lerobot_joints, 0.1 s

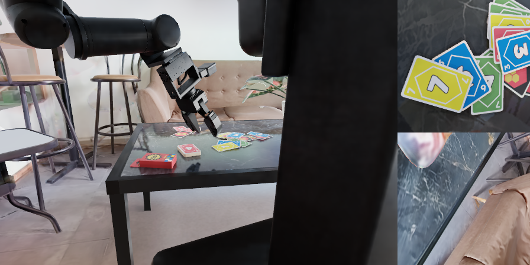R joints 36 -29 -62 -110 -16 26 78, 271 -544 242, 70 41 -58, 50 -87 0, 82. L joints -15 53 -54 -141 43 66 5, 225 54 60, 19 -47 -86, -92 -39 1, 65. Camera -410 342 256, 89 -36 -27, -38 -93 0
{"right_j1.pos": 36.2, "right_j2.pos": -29.4, "right_j3.pos": -62.4, "right_j4.pos": -110.2, "right_j5.pos": -16.2, "right_j6.pos": 26.3, "right_j7.pos": 77.7, "right_grip.pos": 100, "left_j1.pos": -15.3, "left_j2.pos": 53.4, "left_j3.pos": -54.4, "left_j4.pos": -140.8, "left_j5.pos": 43.2, "left_j6.pos": 66.1, "left_j7.pos": 5.4, "left_grip.pos": 79}

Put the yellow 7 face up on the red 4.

{"right_j1.pos": 36.2, "right_j2.pos": -29.4, "right_j3.pos": -62.4, "right_j4.pos": -110.2, "right_j5.pos": -16.2, "right_j6.pos": 26.3, "right_j7.pos": 77.7, "right_grip.pos": 100, "left_j1.pos": -26.5, "left_j2.pos": 53.5, "left_j3.pos": -66.0, "left_j4.pos": -139.2, "left_j5.pos": 32.9, "left_j6.pos": 63.7, "left_j7.pos": -8.3, "left_grip.pos": 79}
